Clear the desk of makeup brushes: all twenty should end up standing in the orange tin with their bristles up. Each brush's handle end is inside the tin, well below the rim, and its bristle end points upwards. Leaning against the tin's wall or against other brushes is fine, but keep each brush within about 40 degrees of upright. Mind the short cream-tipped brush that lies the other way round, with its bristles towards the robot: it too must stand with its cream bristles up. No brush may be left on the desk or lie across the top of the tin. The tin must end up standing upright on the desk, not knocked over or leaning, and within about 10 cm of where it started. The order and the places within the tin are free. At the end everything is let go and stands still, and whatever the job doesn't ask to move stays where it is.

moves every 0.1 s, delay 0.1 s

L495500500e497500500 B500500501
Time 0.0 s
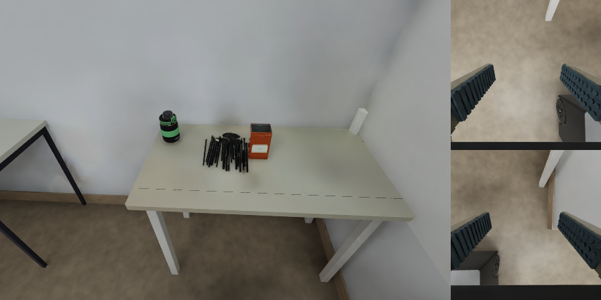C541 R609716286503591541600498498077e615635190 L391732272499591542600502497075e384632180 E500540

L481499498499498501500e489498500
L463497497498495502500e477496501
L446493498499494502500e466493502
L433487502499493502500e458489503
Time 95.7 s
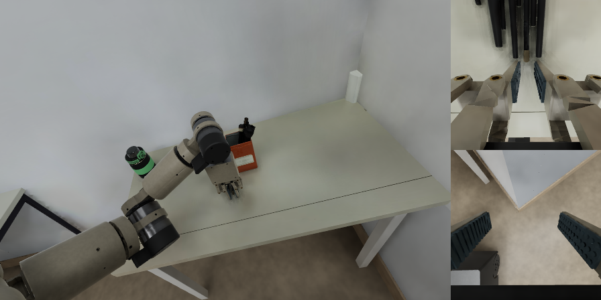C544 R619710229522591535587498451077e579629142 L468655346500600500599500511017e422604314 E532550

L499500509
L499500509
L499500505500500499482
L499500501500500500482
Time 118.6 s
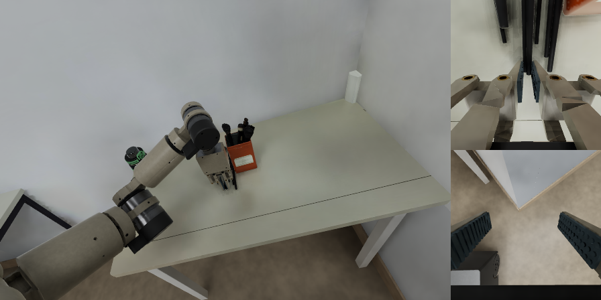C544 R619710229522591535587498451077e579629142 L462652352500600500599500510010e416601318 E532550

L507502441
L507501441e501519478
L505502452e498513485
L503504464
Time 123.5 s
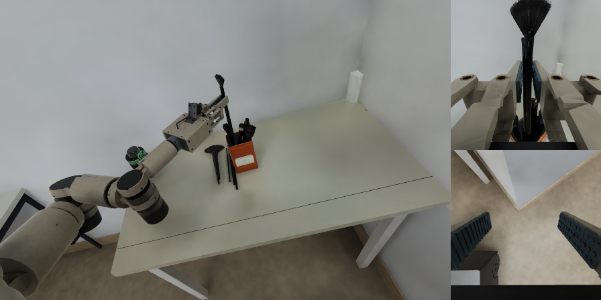C544 R619710229522591535587498451077e579629142 L478581378554509584584502445011e374591326 E532550

hold
hold
L499510499
L499520499
L498531499
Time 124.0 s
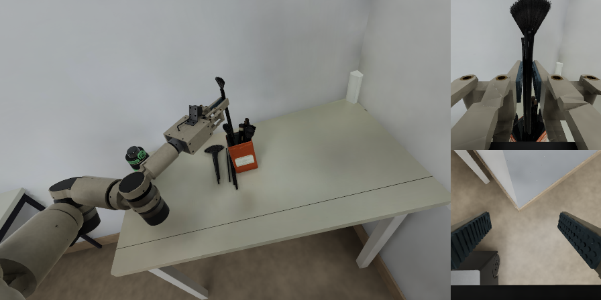C544 R619710229522591535587498451077e579629142 L478584378554509584584502445011e373593324 E532550

L498539499
L497542499
L497542498
L499538499499500502490e498513488
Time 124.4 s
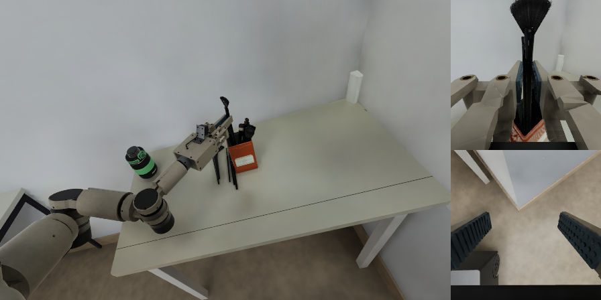C544 R619710229522591535587498451077e579629142 L477600378554509584584502445011e371598320 E532550

L501532501498500502490
L502525502497499502490
L503521503497500503490
L504517503498500503490
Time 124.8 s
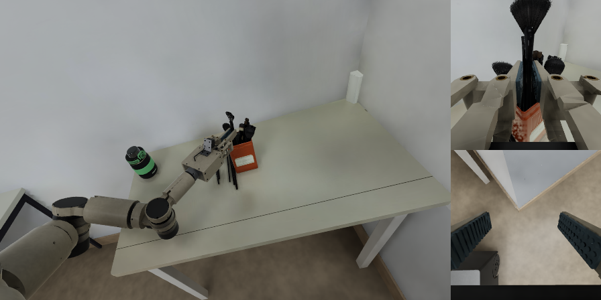C544 R619710229522591535587498451077e579629142 L478613378554513583584502446011e371601317 E532550

L504514504498500503490
L503507502499500502520
L500501501500500500520
L500500500500500500516
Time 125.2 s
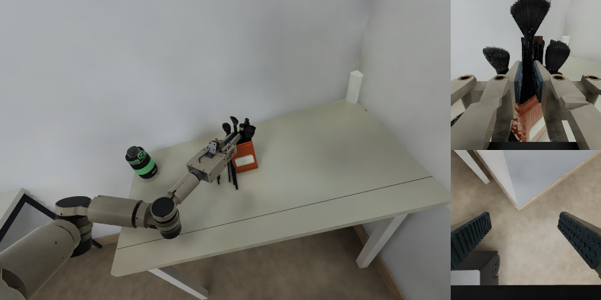C544 R619710229522591535587498451077e579629142 L479618379553517583584504446020e372602317 E532550

hold
hold
hold
hold
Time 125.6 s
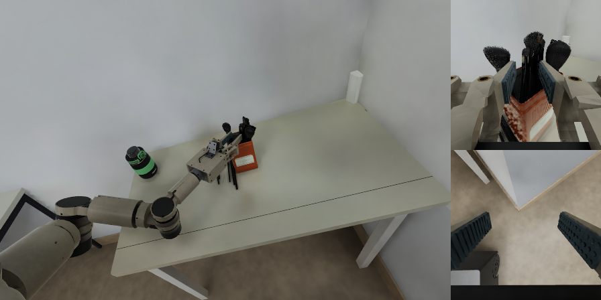C544 R619710229522591535587498451077e579629142 L479618379553517583584504446029e372602317 E532550

L495496491
L490492483
L482496473494495501540
L475500465488491502540
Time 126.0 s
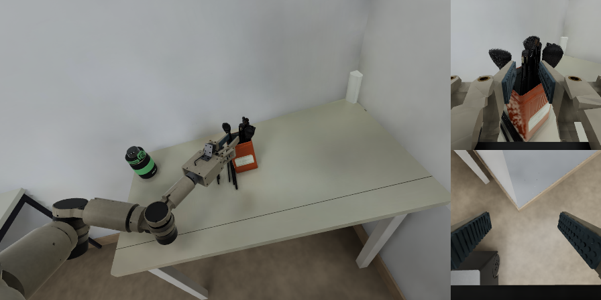C544 R619710229522591535587498451077e579629142 L475616374551518584585504447035e372603316 E532550

L481515475479485503534
L488529487473479504516
L493530489472479504506
L493530489472479504500
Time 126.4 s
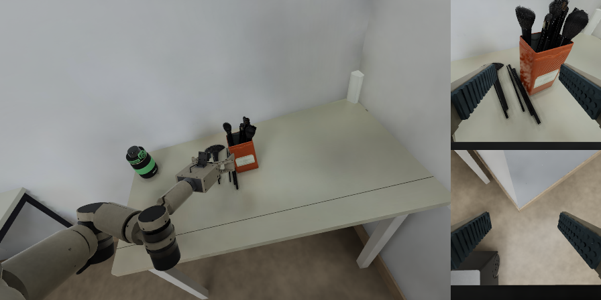C545 R619709229522591535587498451077e579628141 L465624364526550583596496473074e386608312 E532550

L493529489472478504500e557499498
L492528490472478504500e549494499
L495520493480484503500
L497512496488490502500
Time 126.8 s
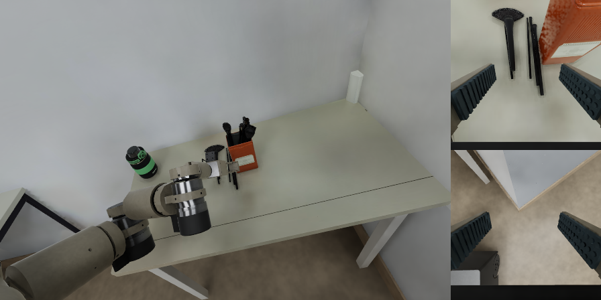C544 R619710229522591535587498451077e579629142 L462638361498580559600498506074e409607315 E532550

L498506498494495501500
hold
hold
hold
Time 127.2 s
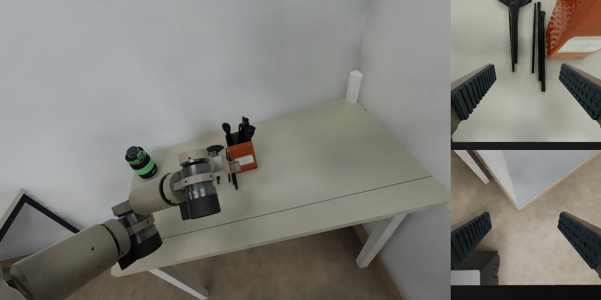C544 R619710229522591535587498451077e579629142 L461640360493585553599500512074e413606315 E532550

L505505496491501499460
L510510493483501498460
L518515490471501496460
L524520486461502495471
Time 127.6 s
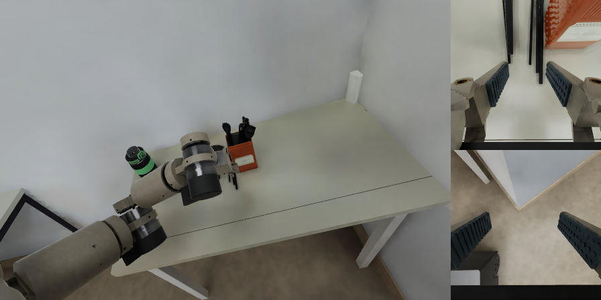C544 R619710229522591535587498451077e579629142 L464644358496594534599501511040e416603317 E532550

L517519492473501497485
L509517496487500498494
L503510498494500499500
L500502500
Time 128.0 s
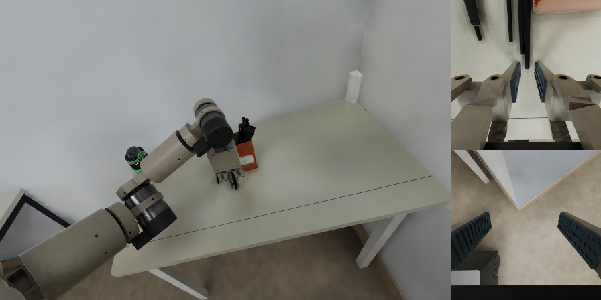C544 R619710229522591535587498451077e579629142 L470652354500600500600500510018e421596321 E532550

hold
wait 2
L500504500
L500508500
L500507500
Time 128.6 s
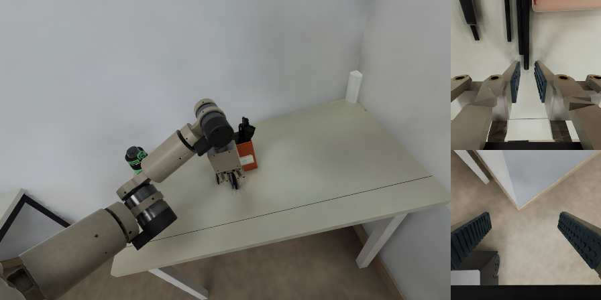C544 R619710229522591535587498451077e579629142 L471653354500600500600500509018e421596321 E532550

L500505500
L500505500
L500505499
L499502499500500500481
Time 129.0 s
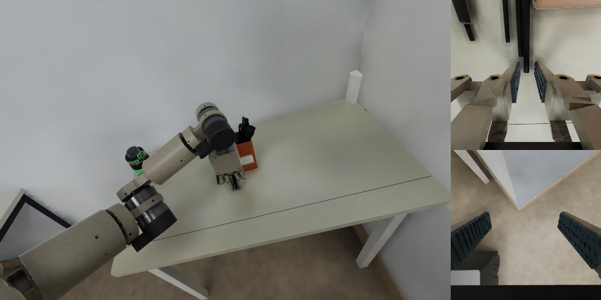C544 R619710229522591535587498451077e579629142 L471655354500600500600500510018e421596320 E532550

L499500500500500500481
L500500500500500500491
L500500499500500500494
L501498487500500500494
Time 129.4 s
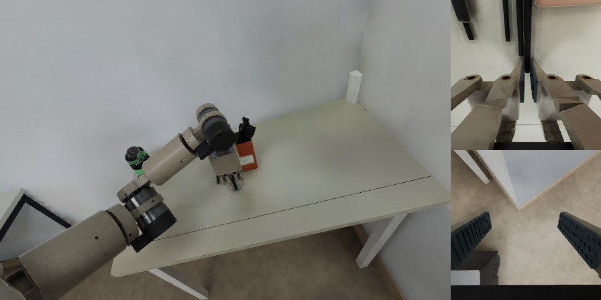C544 R619710229522591535587498451077e579629142 L470656354500600500600500509006e421597319 E532550

L503496475500500500494
L505498458
L506500444
L506501442
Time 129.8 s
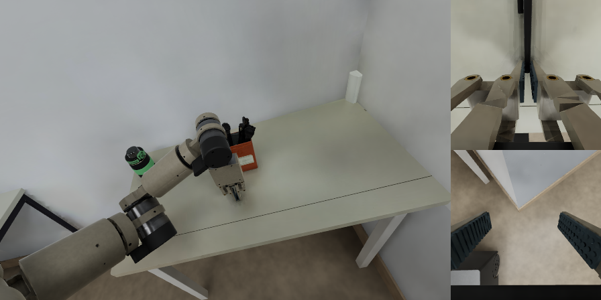C544 R619710229522591535587498451077e579629142 L472654340500600500600500510006e421603315 E532550

L506501444
L504502462e501509488
L503502478e498503497
L500501492501500501517
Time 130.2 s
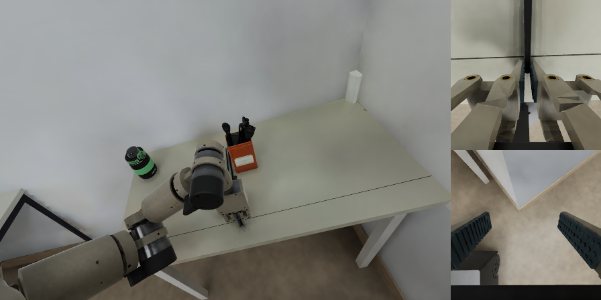C544 R619710229522591535587498451077e579629142 L474655321500600500600500510006e422609307 E532550

L500500498500500500517
L499495511500500500513
L498491522
L496494544
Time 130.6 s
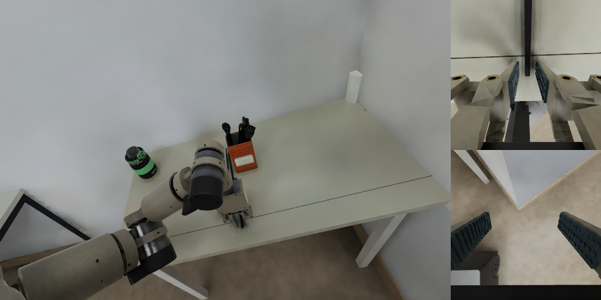C544 R619710229522591535587498451077e579629142 L473654323500600500600500509021e422608309 E532550

L494498563e488472533
L494498552e491475527
L494497537
L498499517
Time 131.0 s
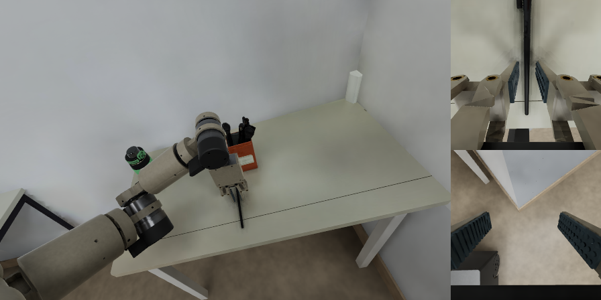C544 R619710229522591535587498451077e579629142 L472653344500600500600500509021e419599319 E532550

L499499504
hold
hold
L499501510
L499503520
